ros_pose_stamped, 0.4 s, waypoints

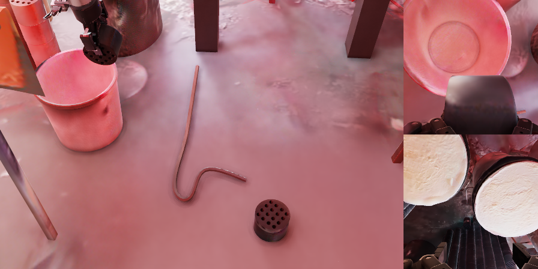R 373 -379 1159, 46 -1 -89, 3 100 0, 88. L -463 569 371, 16 -10 -98, 98 -8 17, 74. Camera -1491 173 1205, 64 7 -76, 9 -100 -2
right_pose: {position: {x: 0.3730, y: -0.3791, z: 1.1594}, orientation: {x: 0.012, y: 0.972, z: -0.002, w: 0.236}}
right_gripper: {position: 0.0875}
left_pose: {position: {x: -0.4626, y: 0.5686, z: 0.3711}, orientation: {x: 0.734, y: 0.673, z: 0.026, w: 0.093}}
left_gripper: {position: 0.0736}

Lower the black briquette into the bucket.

right_gripper: {position: 0.0876}
left_pose: {position: {x: -0.4916, y: 0.6585, z: 0.2436}, orientation: {x: 0.758, y: 0.642, z: 0.107, w: 0.043}}
left_gripper: {position: 0.0329}
